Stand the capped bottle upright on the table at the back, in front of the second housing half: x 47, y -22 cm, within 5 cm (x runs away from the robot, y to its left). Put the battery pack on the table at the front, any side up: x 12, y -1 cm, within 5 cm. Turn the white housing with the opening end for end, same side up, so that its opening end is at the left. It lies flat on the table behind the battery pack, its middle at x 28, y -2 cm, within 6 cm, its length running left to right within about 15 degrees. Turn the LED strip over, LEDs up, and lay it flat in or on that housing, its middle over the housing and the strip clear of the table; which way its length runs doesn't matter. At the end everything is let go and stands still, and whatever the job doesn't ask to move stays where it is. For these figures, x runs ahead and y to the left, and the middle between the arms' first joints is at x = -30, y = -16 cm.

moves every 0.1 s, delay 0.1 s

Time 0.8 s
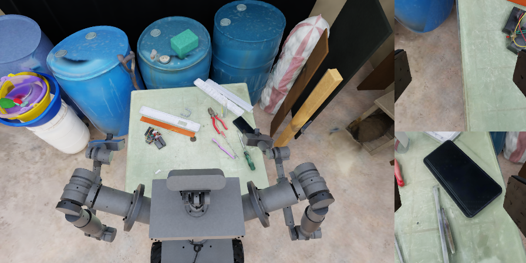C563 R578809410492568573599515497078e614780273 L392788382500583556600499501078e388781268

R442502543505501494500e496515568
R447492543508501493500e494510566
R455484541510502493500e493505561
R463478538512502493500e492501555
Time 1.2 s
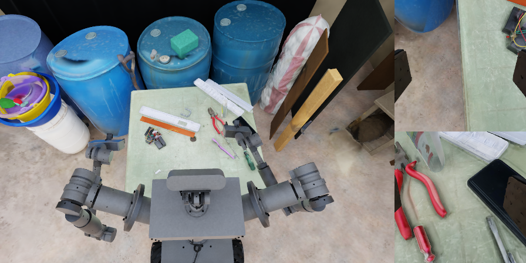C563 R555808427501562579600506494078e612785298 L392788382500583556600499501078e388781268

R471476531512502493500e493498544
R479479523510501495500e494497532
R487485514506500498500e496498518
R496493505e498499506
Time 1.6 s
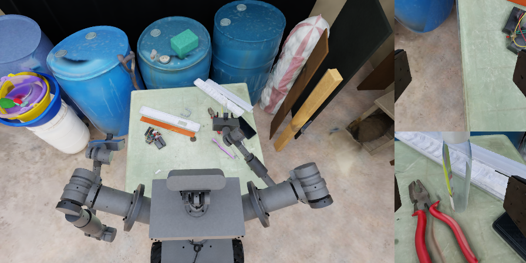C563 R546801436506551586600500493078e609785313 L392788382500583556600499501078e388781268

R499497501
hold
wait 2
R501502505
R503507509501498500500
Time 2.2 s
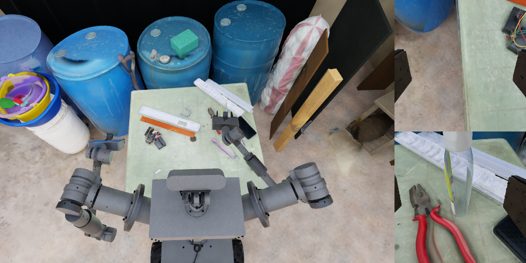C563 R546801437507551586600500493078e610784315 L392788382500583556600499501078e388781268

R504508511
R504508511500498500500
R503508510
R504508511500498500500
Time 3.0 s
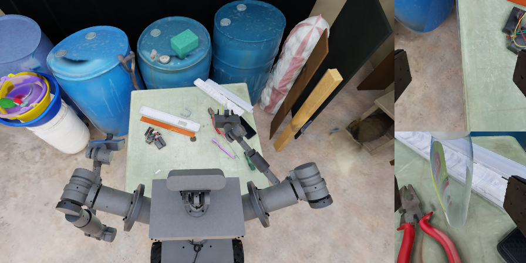C563 R548808445502551586600499498069e613783319 L392788382500583556600499501078e388781268

R500506512500500500494
R500506512
R500506512
R500506512
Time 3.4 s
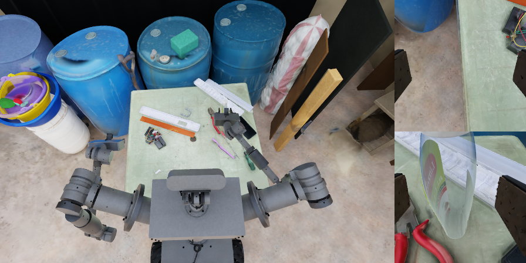C563 R548811450502551586600499498064e612783322 L392788382500583556600499501078e388781268

R500506513
R500506512
R500503506501500501462
R499500501501500501462
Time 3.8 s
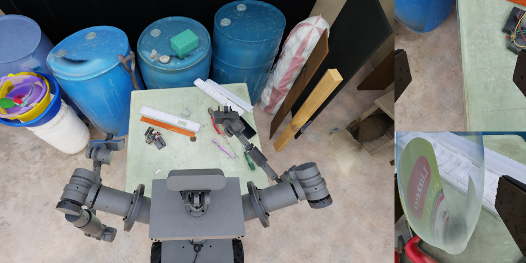C563 R548813455502551586600500498046e611782324 L392788382500583556600499501078e388781268

R499500500500500500481
R500500500500500500492
R500499500500500500493
R500499500500500500493
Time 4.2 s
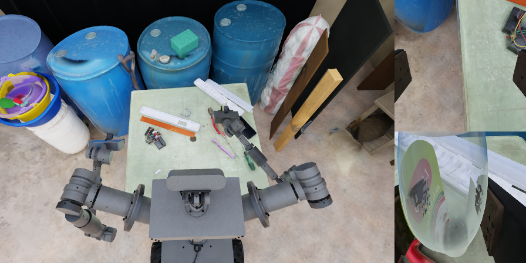C563 R548813455502550586600500498034e611782325 L392788382500583556600499501078e388781268

R499490500
R500482500500500500504
R500467500
R500454500
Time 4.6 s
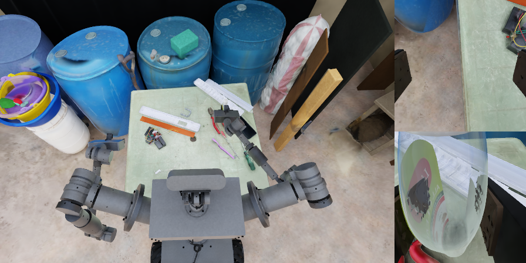C563 R549807454503551586600499497033e611781326 L392788382500583556600499501078e388781268

R499469501
R500491501
hold
hold
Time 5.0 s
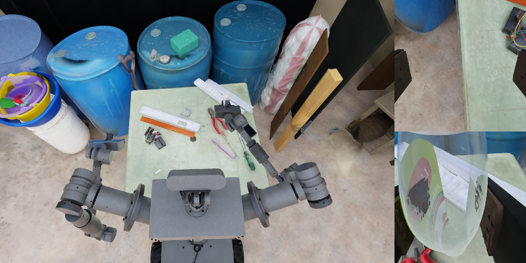C563 R549799454502551586600500497033e611781328 L392788382500583556600499501078e388781268

hold
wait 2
R495501502500499500500e500499503
R484506509500497500500e496497511
R470510519499494500500e491493522
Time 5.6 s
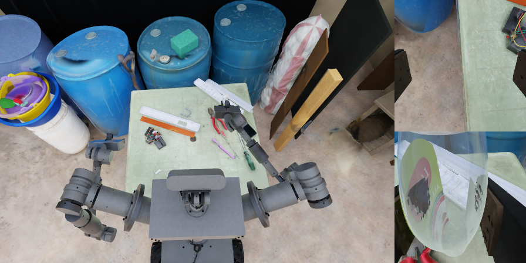C563 R546800456501551586600500499033e610780331 L392788382500583556600499501078e388781268

R459512527499492501500e487489531
R454513531499492501500e484484537
R453510534500492500500e481480540
R455507537501492500500e479477540
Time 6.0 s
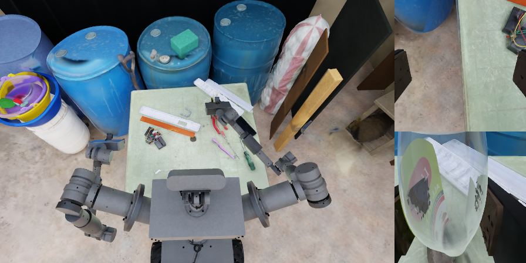C563 R528806468491552585599500511033e604774344 L392788382500583556600499501078e388781268

R461503537501493500500e479475538
R469498535501495500500e479475534
R477495531501497500500e482477528
R484494525501498500500e486481521
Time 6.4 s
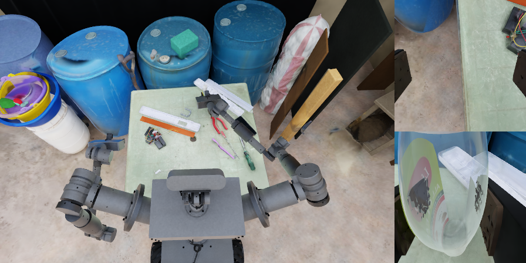C563 R515807482485552584598500518033e596765356 L392788382500583556600499501078e388781268

R491495515e492488512
R496496506e497496504
hold
hold
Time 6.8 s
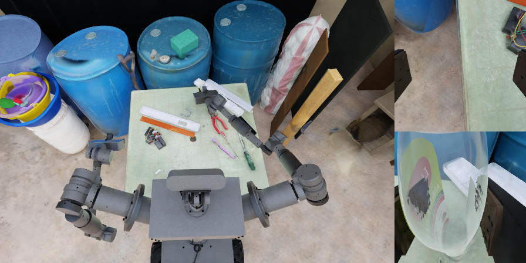C563 R512806486484551584598500519033e593761360 L392788382500583556600499501078e388781268

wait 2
R500506500
R500512500
R500514500
R500515500
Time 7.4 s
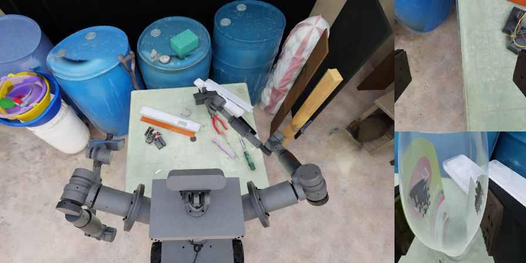C563 R512810486484551584598500519033e592762360 L392788382500583556600499501078e388781268

R500509499
R500505500e495505493
R500504500e494505493
R499504499500500500528
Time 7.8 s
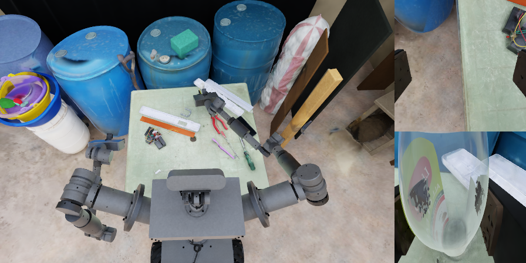C563 R512813486484551585598500519033e590762359 L392788382500583556600499501078e388781268

R500502500500500500528
R500500500500500500512
hold
hold
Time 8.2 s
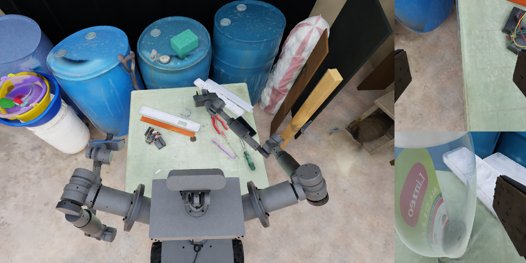C563 R512813486484551585598500519061e590763358 L392788382500583556600499501078e388781268

hold
R502495493500500500506
R503490486500500500506
R504486477500500500514
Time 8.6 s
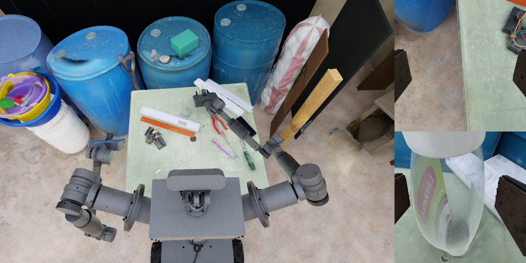C563 R512810483483550585598500520066e592765356 L392788382500583556600499501078e388781268

R506482471500500500512
R506484473494501505500
R506487477487503510500
R505486479485504512500
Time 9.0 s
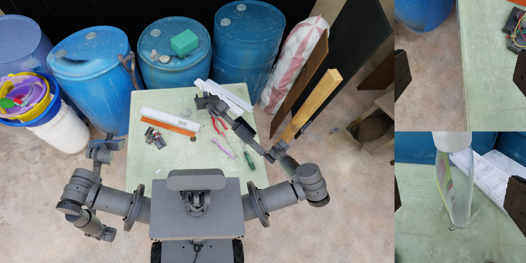C563 R514803472481557580598508517078e598768352 L392788382500583556600499501078e388781268

R504486479486503513500
R504487479486503513500
R504487479485504512500
R502491488492502507500
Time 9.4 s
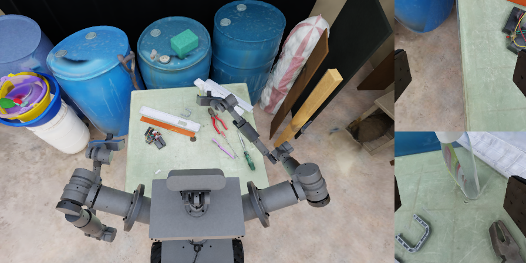C563 R515798463473569567595529508078e601769352 L392788382500583556600499501078e388781268

R500497497
hold
hold
hold
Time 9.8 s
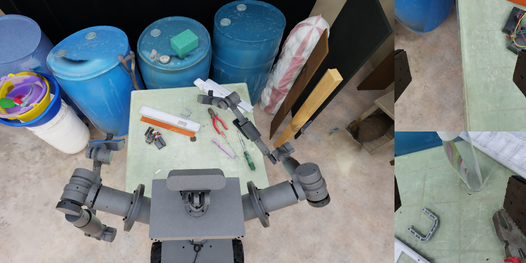C563 R516796462472569566595531507078e601769351 L392788382500583556600499501078e388781268

R502501500498501501500e499500500
R505505499493504505500e497500500
R508510496487508510500e494501498
R511514493482512515500e491501496
R510517488477514520500e488502495
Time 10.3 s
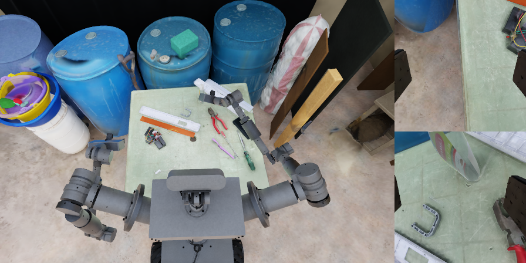C563 R519800461469576557590543491078e598769351 L392788382500583556600499501078e388781268

R507518481472515524500e486502495
R503516475467516527500e485501495
R498511470465516530500e484500495
R492504466464515533500e485501493
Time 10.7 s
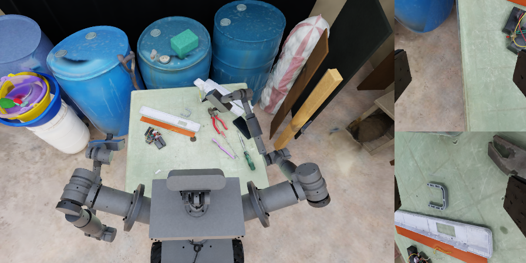C563 R521807451449581527562557447078e593769348 L392788382500583556600499501078e388781268

R489496464463513535500e485501493
R489486465464511536500e486500494
R491477468466509536500e487500494
R496471473469507536500e488500494
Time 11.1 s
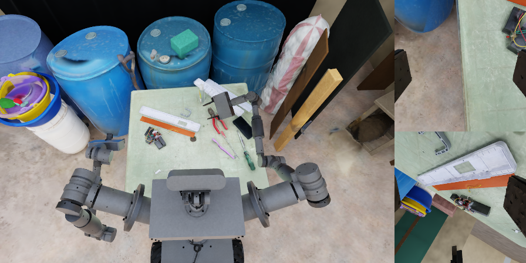C563 R517801436415553500524539411078e587770346 L392788382500583556600499501078e388781268

R500468478472506535500e490500495
R506468483476504532500e492500495
R510471487481503528500e493500496
R511476490486503523500e494501495
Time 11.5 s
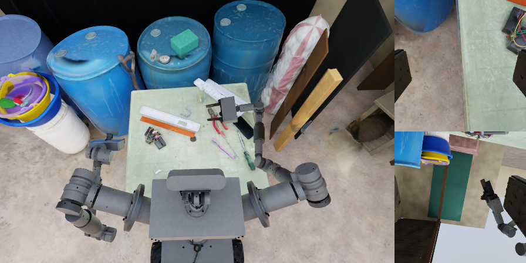C563 R520788428401508494507509401078e584770344 L392788382500583556600499501078e388781268

R510483493490502517500e496501496
R506490496494501510500e498500499
R502496499498500504500e499500500
hold
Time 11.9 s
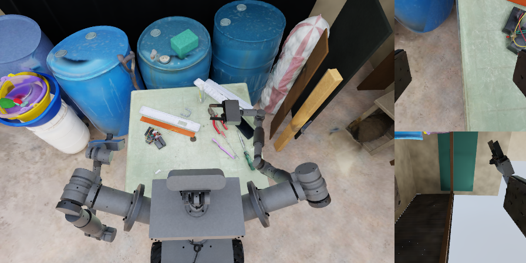C563 R522783426400491496504500400078e582770342 L392788382500583556600499501078e388781268

hold
hold
hold
L503503502499500499500e500501503
L511511505497498497500e501503510
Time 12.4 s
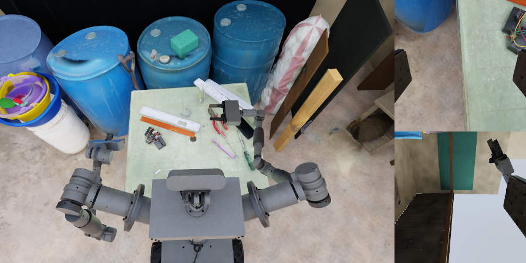C563 R522783426400491496504499400078e582770342 L393789382501583555600498501078e388781270

L522520511494496494500e502505520
L533527515491495491500e504507531
L541531518488493490500e506507539
L546534519486491491500e507506546
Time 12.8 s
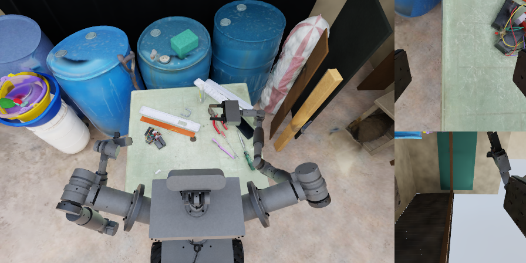C563 R522783426400491496504499400078e582770342 L405800387507589544598486512078e389783280

L548533519485490492500e509504550
L548530518484489494500e511501552
L546526517484487497500e513498554
L542521515485487499500e514495553
